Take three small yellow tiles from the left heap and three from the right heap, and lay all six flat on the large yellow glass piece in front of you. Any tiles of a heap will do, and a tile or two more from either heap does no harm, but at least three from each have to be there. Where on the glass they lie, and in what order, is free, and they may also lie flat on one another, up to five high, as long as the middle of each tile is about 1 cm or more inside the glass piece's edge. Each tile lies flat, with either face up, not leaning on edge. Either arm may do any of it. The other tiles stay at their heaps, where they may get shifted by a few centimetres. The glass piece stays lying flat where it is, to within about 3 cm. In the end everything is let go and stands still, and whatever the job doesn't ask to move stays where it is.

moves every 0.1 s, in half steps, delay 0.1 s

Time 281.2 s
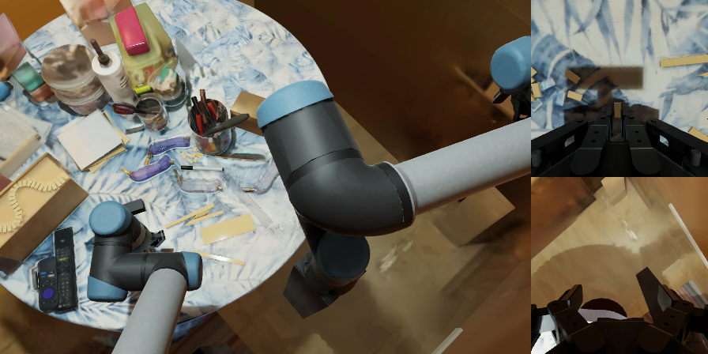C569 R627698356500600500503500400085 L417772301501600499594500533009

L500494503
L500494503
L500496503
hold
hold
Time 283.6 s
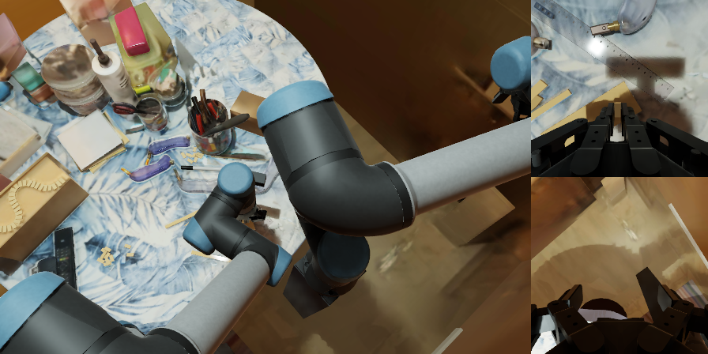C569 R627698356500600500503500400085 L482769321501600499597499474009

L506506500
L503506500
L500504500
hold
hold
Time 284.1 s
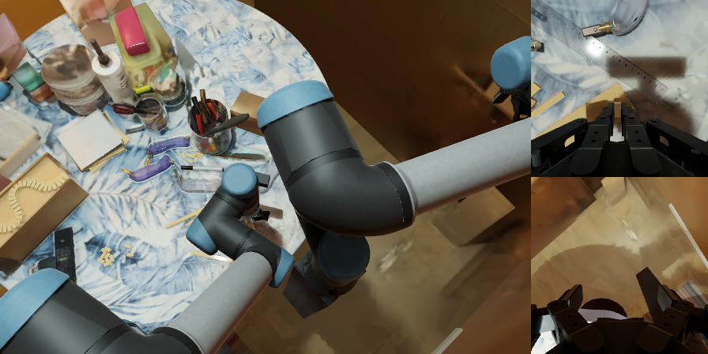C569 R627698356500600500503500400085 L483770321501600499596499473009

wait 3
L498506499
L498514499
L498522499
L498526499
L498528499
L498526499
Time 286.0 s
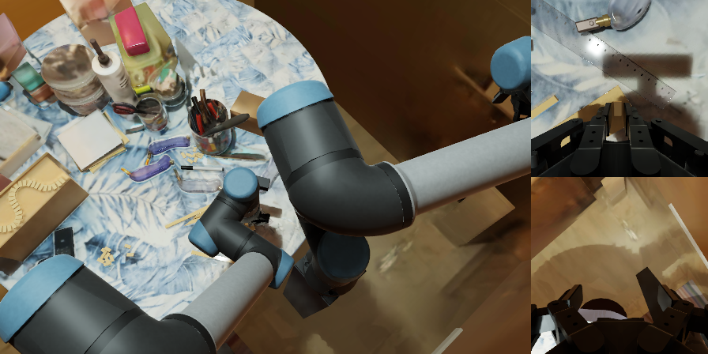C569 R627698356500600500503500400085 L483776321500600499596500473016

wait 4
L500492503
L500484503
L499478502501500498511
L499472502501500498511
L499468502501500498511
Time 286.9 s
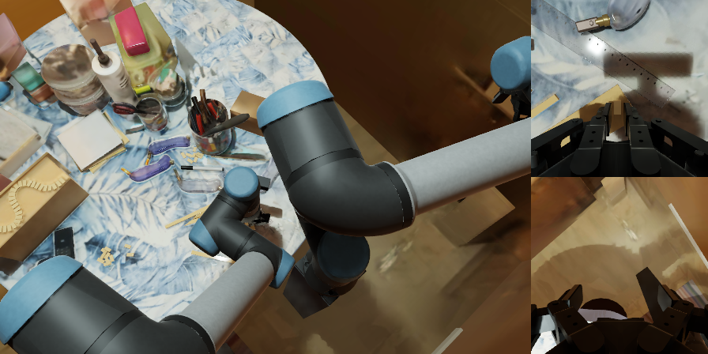C569 R627698356500600500503500400085 L483774321500600498596500473016

L499466502501500498511
L499472502
L499480502
L499486502
L499490502
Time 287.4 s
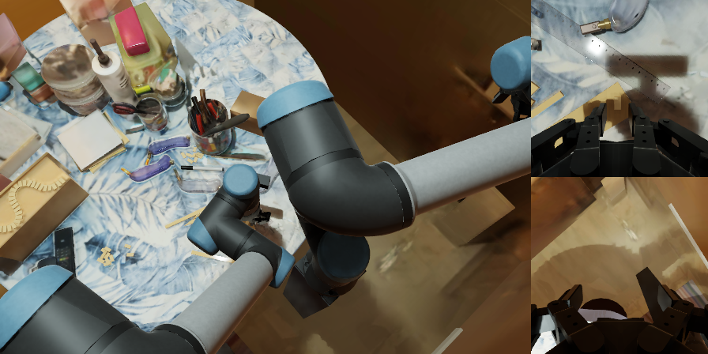C569 R627698356500600500503500400085 L483771321500600499596500473027

L499492502
L499494502
L499496502
L500496500
hold
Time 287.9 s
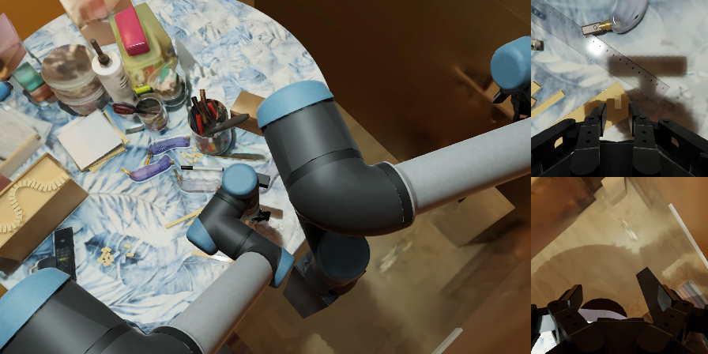C569 R627698356500600500503500400085 L483770321500600499596499473027

hold
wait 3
L486502501
L447502507500494500500
L389504509500488500500
L323504506500482500500
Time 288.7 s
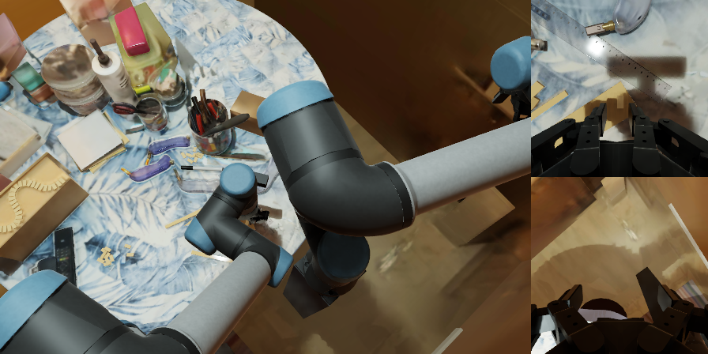C569 R627698356500600500503500400085 L480770322501600499597499474027

L263504493500476500500
L301504489500480500500
L271504468500476500500
L252504444500474500500
L299504448500480500500
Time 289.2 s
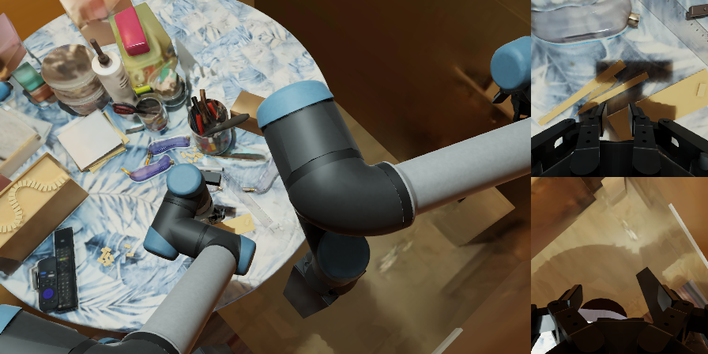C569 R627698356500600500503500400085 L448770320501600499599499486027

L283504426500478500500
L285504406500476500500
L288504391500476500500
L310504389500476500500
L356504404500482500500
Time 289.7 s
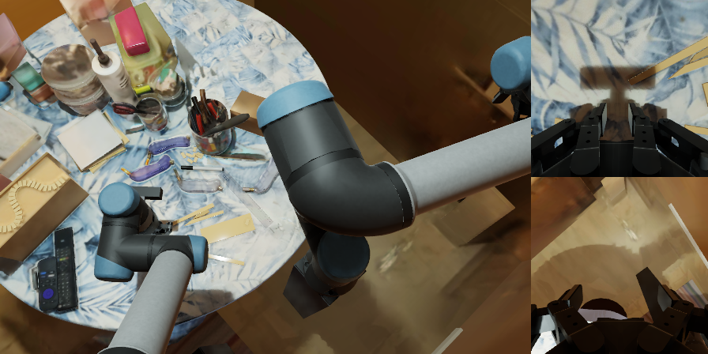C569 R627698356500600500503500400085 L415771308501600499600499498027

L406504432500488500500
L446502459500492500500
L471502478
L486500488
L494500495
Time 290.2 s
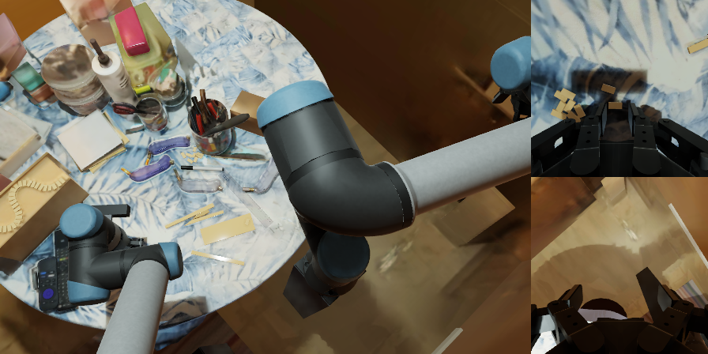C569 R627698356500600500503500400085 L403771300501600499600499504027

L497500497
hold
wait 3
L502506501500502500500
L500510500
L500512500500504500500
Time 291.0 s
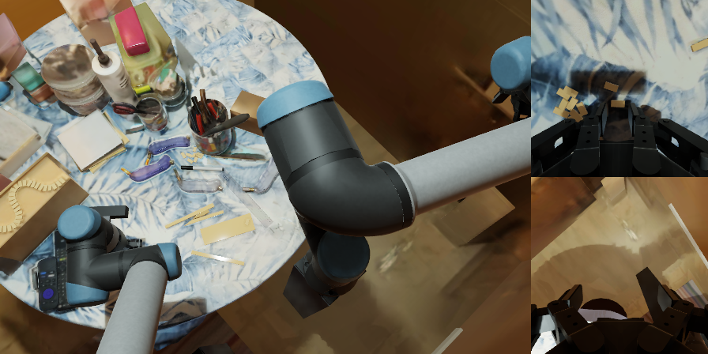C569 R627698356500600500503500400085 L403771299501600499600499504027

L500514500
L500516500
L501516498
L501516498
L501514498
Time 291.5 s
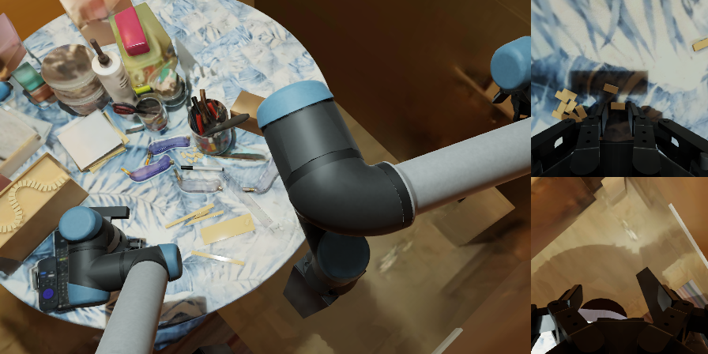C569 R627698356500600500503500400085 L403773299501600500600499502027

L501514498
L501514498
L501512498
L501512498
L501512498
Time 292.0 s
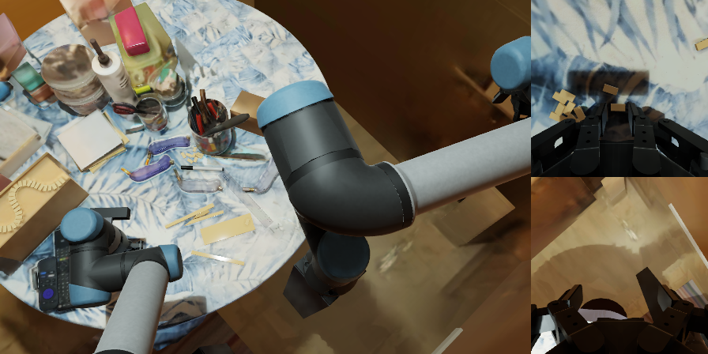C569 R627698356500600500503500400085 L403774299501600500600499502027

L500512500
L500512500
L500512500
L501512498
L501512498
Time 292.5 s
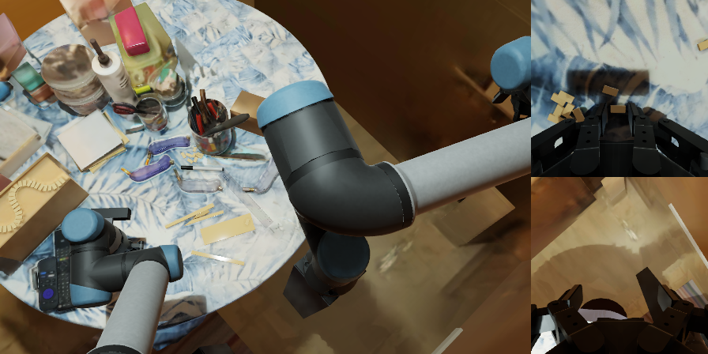C569 R627698356500600500503500400085 L403775299501600500600499502027

L501512498
L501510498
L501508498
L501506498
L501504498
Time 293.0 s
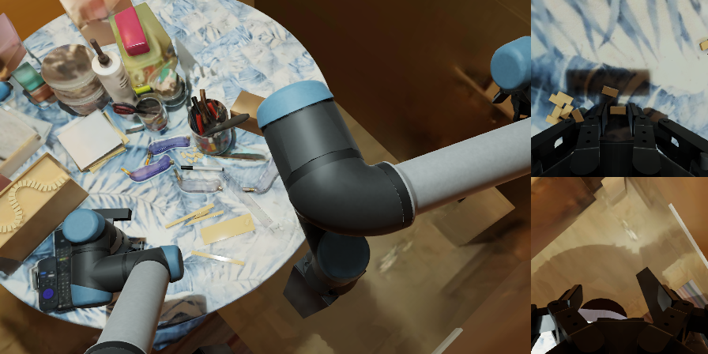C569 R627698356500600500503500400085 L403776299501600500600499502027

hold
hold
hold
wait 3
L500500500500500500474
L500500500500500500474
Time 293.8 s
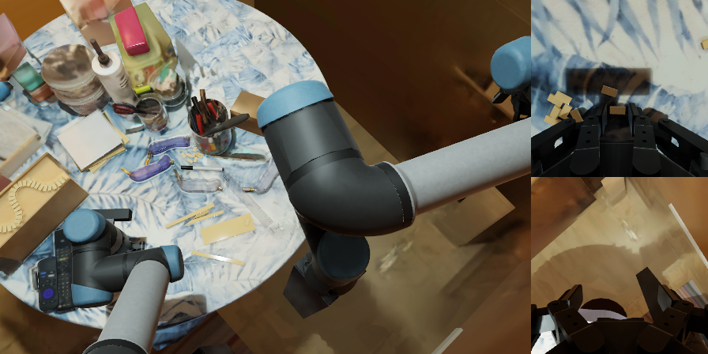C569 R627698356500600500503500400085 L403777299501600499600499502027

L500500500500500500474
hold
L500498500500500500484
L500498500500500500483
L500498500500500500483
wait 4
L499490502
L499482502
L499474502
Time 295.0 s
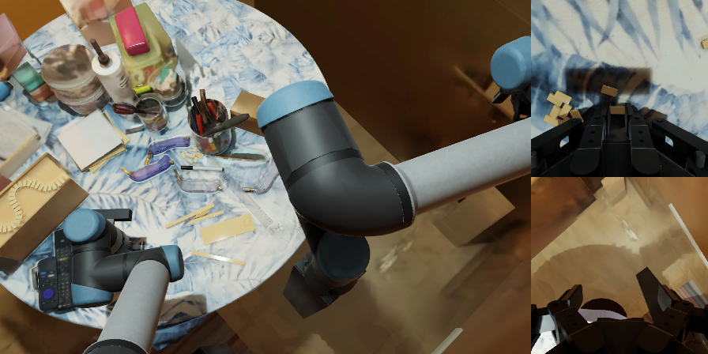C569 R627698356500600500503500400085 L403777299501600498600499502017

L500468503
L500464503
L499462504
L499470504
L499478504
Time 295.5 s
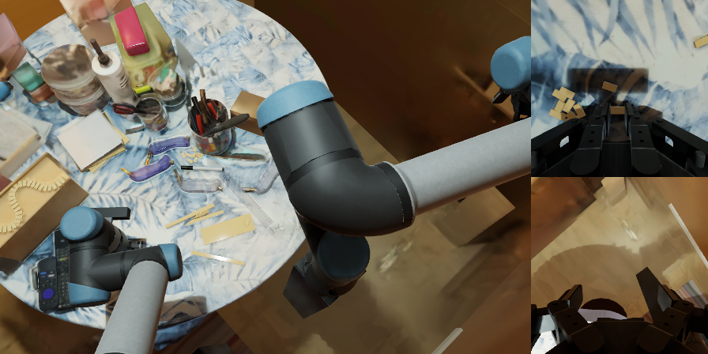C569 R627698356500600500503500400085 L403772299501600498600499502012

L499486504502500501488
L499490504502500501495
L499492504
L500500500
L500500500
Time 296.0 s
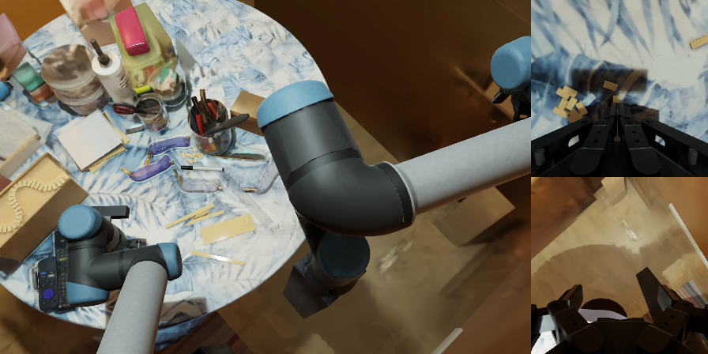C569 R627698356500600500503500400085 L403771299501600499600499502002

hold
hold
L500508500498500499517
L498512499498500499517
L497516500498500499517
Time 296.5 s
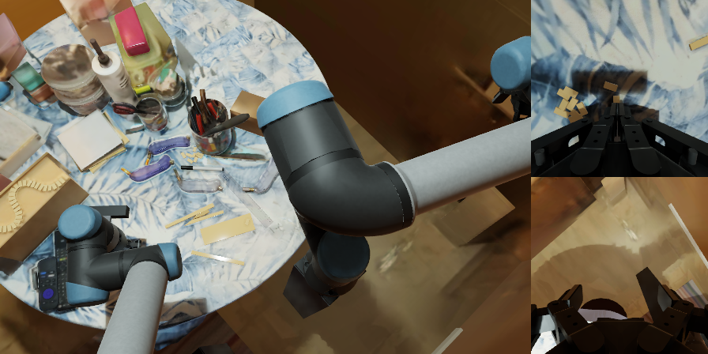C569 R627698356500600500503500400085 L403771299501600499600499502002

L497518500500500500517
L497518500500502500506
L497518500
L498518499
L500518497
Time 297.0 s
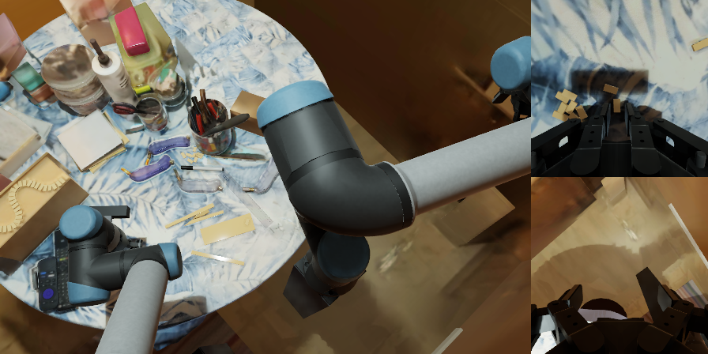C569 R627698356500600500503500400085 L403773300501600499600499501019

L498516496
L498516496
L498516496
L498514496
L498514496
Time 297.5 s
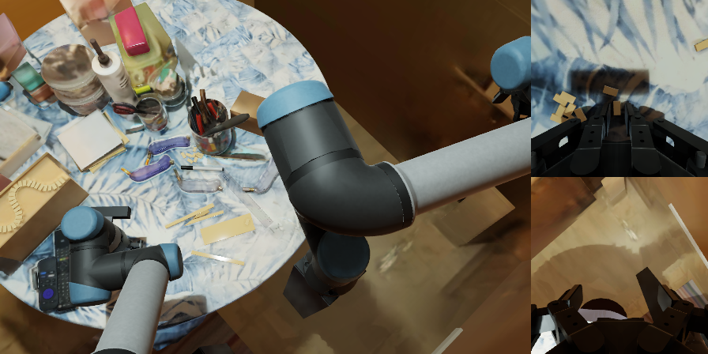C569 R627698356500600500503500400085 L403774300501600499600499501019

L498514496
L498514496
L498514496
L500514494
L500514494
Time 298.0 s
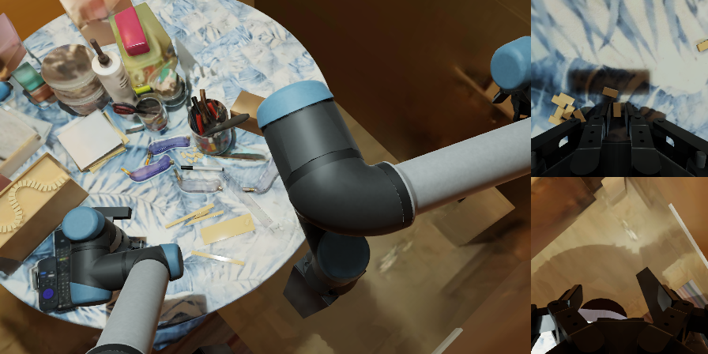C569 R627698356500600500503500400085 L403775300501600499600499501019

L500514494
L498514496
L498512496
L498510496
L498508496
